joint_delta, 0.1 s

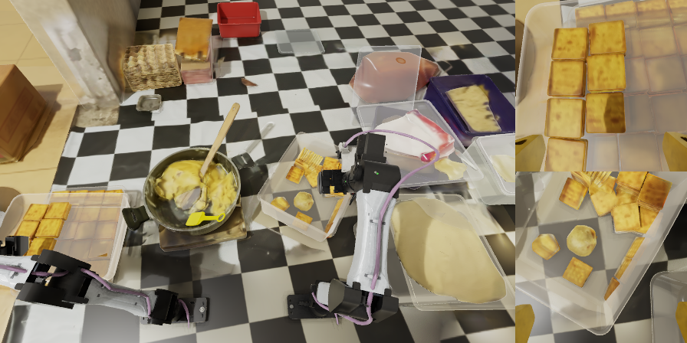R joints -13 78 98 -82 -6 -12, 282 -280 305, 47 -1 -88, 0 -100 2, 94. L joints 82 120 132 -88 36 80, 156 641 252, 61 10 -78, 0 -99 -13, 75. Camera -108 -17 967, 55 -3 -83, -3 -100 1

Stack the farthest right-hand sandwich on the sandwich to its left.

L491496483519498492499
